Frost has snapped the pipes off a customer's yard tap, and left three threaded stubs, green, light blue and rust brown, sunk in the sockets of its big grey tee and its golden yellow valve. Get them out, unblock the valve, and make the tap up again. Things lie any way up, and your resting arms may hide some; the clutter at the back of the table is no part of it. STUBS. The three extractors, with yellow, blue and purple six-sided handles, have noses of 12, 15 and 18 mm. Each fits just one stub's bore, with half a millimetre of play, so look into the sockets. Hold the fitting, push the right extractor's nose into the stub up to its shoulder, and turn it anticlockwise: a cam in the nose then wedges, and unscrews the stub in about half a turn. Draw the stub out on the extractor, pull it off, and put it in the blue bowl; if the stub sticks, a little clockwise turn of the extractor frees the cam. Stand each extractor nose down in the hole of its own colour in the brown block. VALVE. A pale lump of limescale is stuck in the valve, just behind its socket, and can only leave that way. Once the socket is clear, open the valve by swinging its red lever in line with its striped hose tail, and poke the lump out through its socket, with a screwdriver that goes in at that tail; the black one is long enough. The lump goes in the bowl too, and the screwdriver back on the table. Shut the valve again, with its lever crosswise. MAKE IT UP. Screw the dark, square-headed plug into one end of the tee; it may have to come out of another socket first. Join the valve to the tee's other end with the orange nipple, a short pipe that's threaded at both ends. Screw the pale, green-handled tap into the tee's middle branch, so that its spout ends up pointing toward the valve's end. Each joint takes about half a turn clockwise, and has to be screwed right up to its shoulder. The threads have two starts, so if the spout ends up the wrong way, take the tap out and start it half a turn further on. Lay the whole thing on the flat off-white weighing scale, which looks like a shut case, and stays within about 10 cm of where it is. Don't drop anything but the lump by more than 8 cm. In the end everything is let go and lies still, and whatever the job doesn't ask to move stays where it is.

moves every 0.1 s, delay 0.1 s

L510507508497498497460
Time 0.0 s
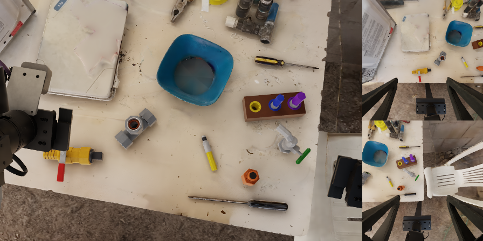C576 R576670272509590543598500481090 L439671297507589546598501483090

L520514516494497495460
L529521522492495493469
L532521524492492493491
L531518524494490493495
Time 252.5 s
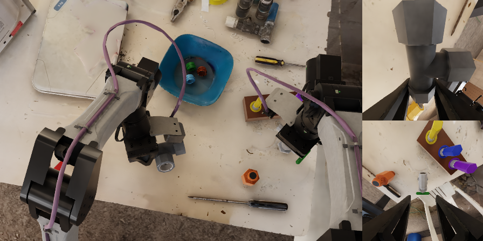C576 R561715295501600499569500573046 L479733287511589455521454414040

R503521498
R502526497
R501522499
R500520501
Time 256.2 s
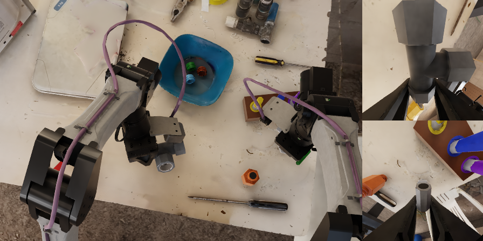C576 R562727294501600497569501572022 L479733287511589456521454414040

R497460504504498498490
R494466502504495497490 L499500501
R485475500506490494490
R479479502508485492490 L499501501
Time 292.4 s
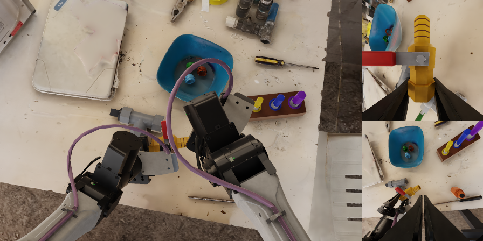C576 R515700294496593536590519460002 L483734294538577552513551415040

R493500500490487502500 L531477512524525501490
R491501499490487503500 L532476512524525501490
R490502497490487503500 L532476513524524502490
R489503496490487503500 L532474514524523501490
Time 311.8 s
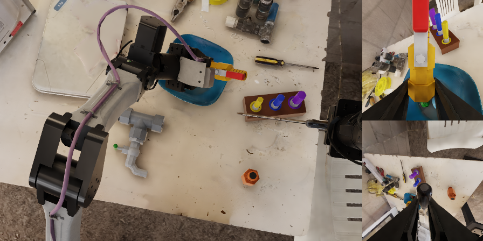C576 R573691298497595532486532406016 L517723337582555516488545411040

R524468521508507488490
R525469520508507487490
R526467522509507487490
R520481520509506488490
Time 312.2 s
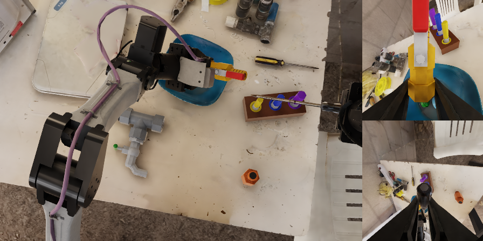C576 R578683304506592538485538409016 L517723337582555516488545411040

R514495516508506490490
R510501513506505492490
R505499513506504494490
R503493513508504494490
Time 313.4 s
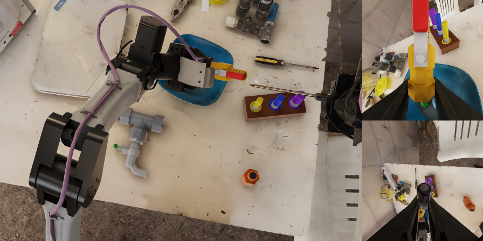C576 R576688309513591539486541410016 L517723337582555516488545411040

R507489507506504496490
R509489507506504496490
R509489506506503496490
R509489506506503495490
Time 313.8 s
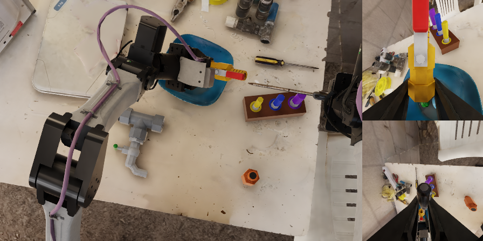C576 R575688310514590540485542411016 L517723337582555516488545411040

R507490505505502496490
R505490503504502497490
R503491501503501498490
R502492500
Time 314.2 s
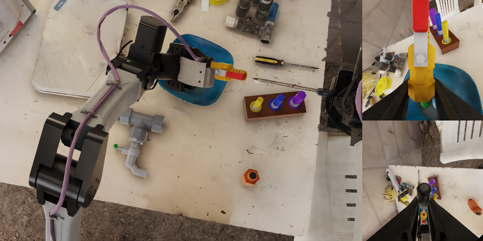C576 R577687311517589542485545412016 L517723337582555516488545411040

R500494500
R500497500
hold
hold
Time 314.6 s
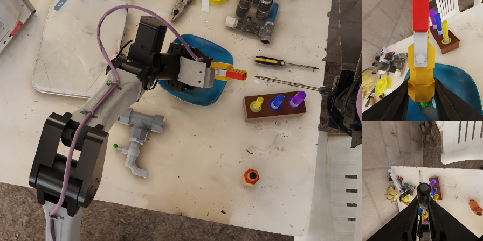C576 R577686311518588544485546413016 L517723337582555516488545411040

hold
R497501501
R494502501
R493503501500500501490
R492504500
R493505499
R495505499
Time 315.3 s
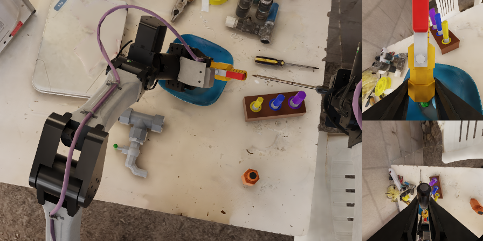C576 R576686312518588544485547413016 L517723337582555516488545411040

R497505499
R499504499
R499504498
R499505498
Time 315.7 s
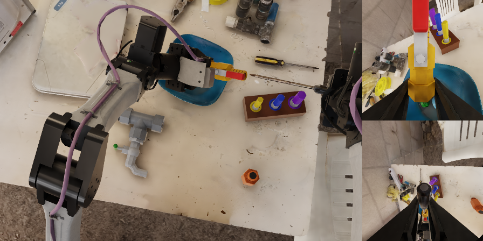C576 R575686312518588545485547413016 L517723337582555516488545411040

R499505498
R499504498
R499502499
hold
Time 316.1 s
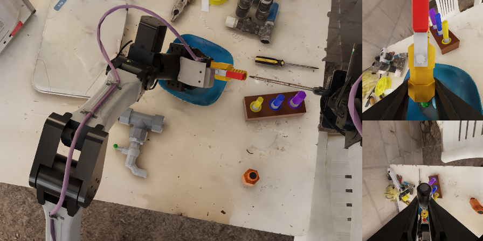C576 R575687311518588544485546413016 L517723337582555516488545411040

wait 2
R498502501
R497504501499501501490
R494506503
R492508504
R489511506
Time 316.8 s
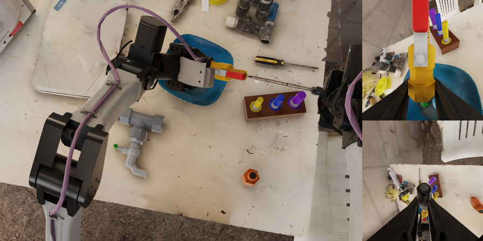C576 R573687312517588544484547413016 L517723337582555516488545411040

R488514507499500501490
R483517510
R477521512 L502499498
R472524514 L504499497
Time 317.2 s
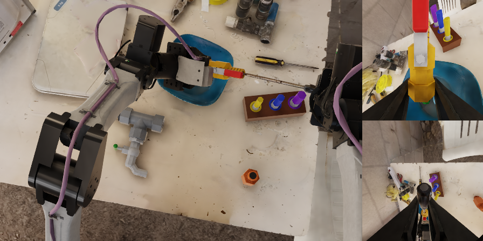C576 R570688313519587545484548414016 L515723339581556518489545411040

R469529515497499503490 L506498495
R470530515497498505490 L508498494500503498490
R475526513498498506490 L505498496
R480521512499498507490
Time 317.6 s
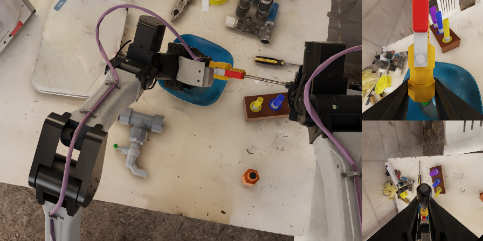C576 R562693316518588545485547413016 L516723338582555517488544411040

R481520512499497508490 L498500502
R483519510498497507490 L497500502
R482518510498497507490 L497501501
R482517509498497506490 L498501501
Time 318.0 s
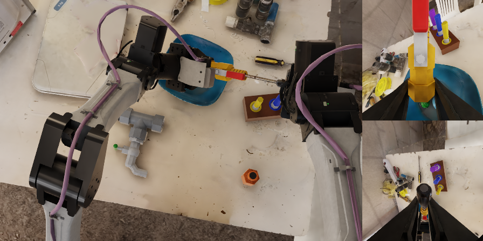C576 R558696319515588546484548413016 L517722337582554516488545411040

R483516508498498506490 L498501500
R483516508498498505490
R483517508498498504490
R482518509498498503490
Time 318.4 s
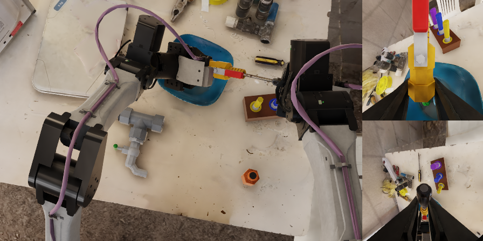C576 R557696319514588546484548414016 L516722338582554517489545411040

R483518508498498503490 L502501498
R483519508497498503490 L503501497
R483519508497498503490 L503500496
R484519507497497503490 L504500496
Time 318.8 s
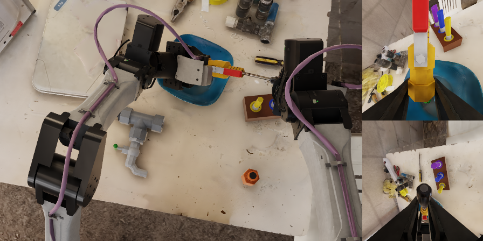C576 R556697320516587546483549414016 L515723339581555519490545411040

R485518507497497503490 L504499496
R485517506497497504490 L504498496
R485517506497497504490 L504498496
R485517506497497504490 L504498496
R485517506497497504490 L504498496
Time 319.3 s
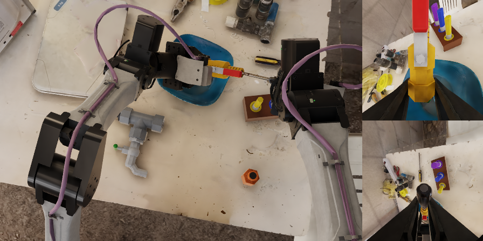C576 R555697320517587546483548414016 L515723339581556519490545411040

R486515506497497504490 L504497497
R486511506498496504490 L506495498501502497490
R487505504500496504490 L508492498502503496490
R487502503500496504490 L509490498502503496490
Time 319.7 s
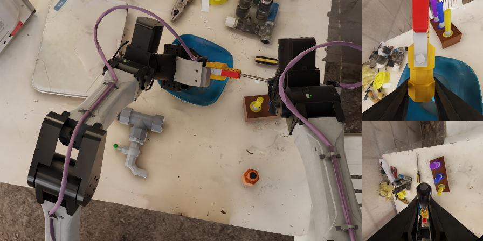C576 R555701321517588544482546413016 L513725339579558519490543410040

R487502503500496504490 L509490499502503496490
R487502503500496504490 L508490498502503496490
R486502503500496504490 L508491498502503496490
R486502503500496504490 L508491498501503496490
R486502502500495504490 L507492497501503497490
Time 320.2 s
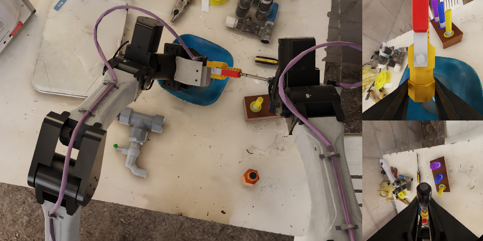C576 R556701321518588544482547414016 L513725339579558520490544411040

R486502502499495504490 L507493496500503497490
R486503501499495504490 L507493496500503497490
R485503501499495505490 L506493496500503497490
R485503501499495505490 L506493496500503497490
R485503501499495505490 L506493496500503497490
R485503501499495505490 L506494496500503497490
R485503501499495505490 L506494496500503497490
R485503501499495505490 L506493496500503497490
R485503501499495505490 L506494496500503497490
R485503501499495505490 L506494496500503497490
R486502501499493506490 L506494496500503497490
R487502501498492507490 L506494496500503497490
R487501500499493507490 L506494496500503497490
R487501500500495506490 L506494496500502498490
R485502500500495506490 L504495496
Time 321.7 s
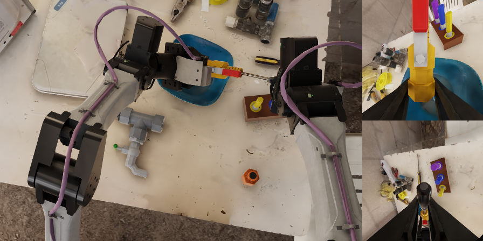C576 R556701322518588544482547414016 L515724339581556519490545411040

R486502500500495506490 L502497498
R499498500500499502490 L483506510498493505490
R507493501501501499490 L474509516499491507490
R508493501501502498490 L475509516499491507490
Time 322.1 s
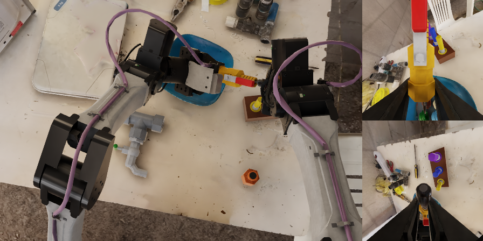C576 R550703322510589544484545412016 L522721334586549511485546413040

R510493499501502497490 L480509514500492507490
R511493498500502497490 L485508512501493507490
R512493498500502496490 L492505509502495506490
R512493497500502496490 L496504507502496505490
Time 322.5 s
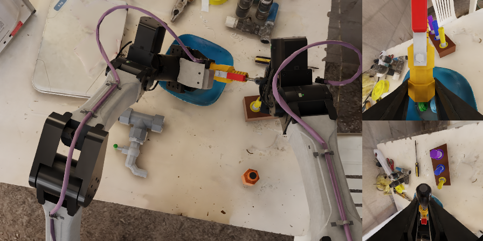C576 R549703323509589545484546413016 L517722336585552513487543411040

R511494496499502496490 L498503506503497504490
R508494496499501497490 L499502504502498503490
R506495496 L500501503
R504497497
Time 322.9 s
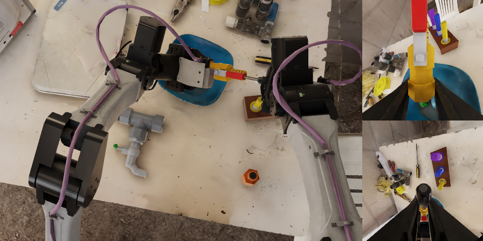C576 R551702322512589545484546413016 L516723337582555516488544411040

R502498497
R500498497
R499499498
R499499498
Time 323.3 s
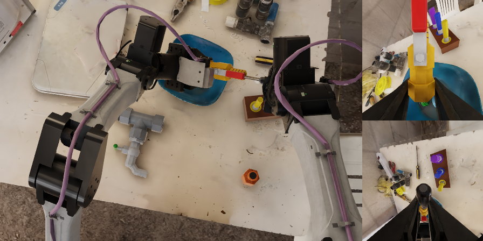C576 R552701322512589544484546413016 L516723337582555517488545411040

R500499498
R500498499
R500498499
R499498499
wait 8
R506497497500501500490
R513493495500501499490
R521488491500502498490
R527484488500502497490
R529484486
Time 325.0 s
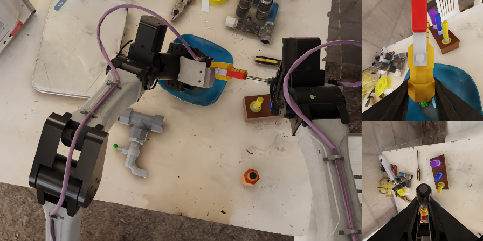C576 R556698320514588544484546413016 L516723337582555517488544411040

R529486487
R529487487
R529487488
R529486488
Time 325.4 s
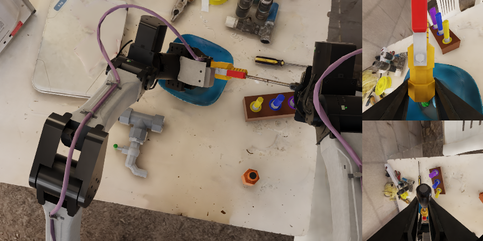C576 R566692315517588544483547413016 L516723338582555517488545411040

R529485488
R523487482498497500490
R516488476498497501490 L500501498
R503493470498496503490 L500501498
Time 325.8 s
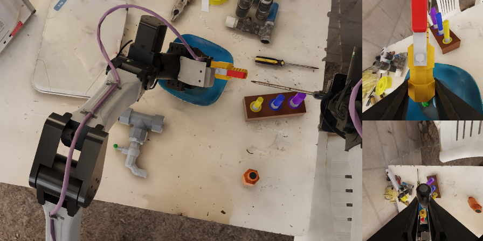C576 R576687309517589542483545412016 L516723338582555517488545411040

R493499464498496504490 L500501498
R487508461496496505490 L500501498
R485518463494496507490 L500501498499500499490
R486524467493496508490 L500501498498499499490
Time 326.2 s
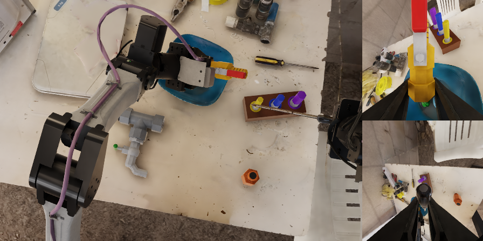C576 R574684295513590540486542410016 L516722338582555517488545411040

R486528469492496508490 L500501498497499499490
R486534473492496509490 L500502497493496499490
R486537476492496510490 L500501496490494499490
R487538479492496511490 L500502496488493500490
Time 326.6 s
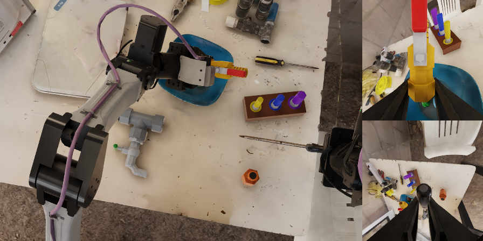C576 R570691283505594533487533407016 L517722338582555517490543410040

R486538481493496511490 L500501495487491500490
R485537480493496512490 L499501495485490500490
R484537479494496512490 L498500495484488501490
R488527487496497510490 L498499495487491501490
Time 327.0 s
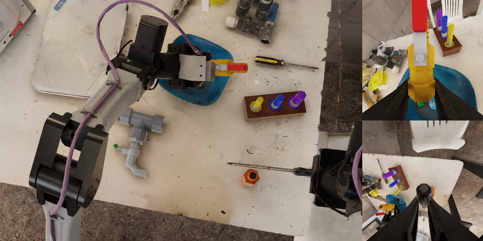C576 R566702274495597522488522403016 L516723338581555517498533406040

R487527487496497510490 L499498495487490501490
R485528484496497511490 L500496495487490501490
R482534476494497512490 L500495495485489501490
R485527482496498510490 L500494495489491501490
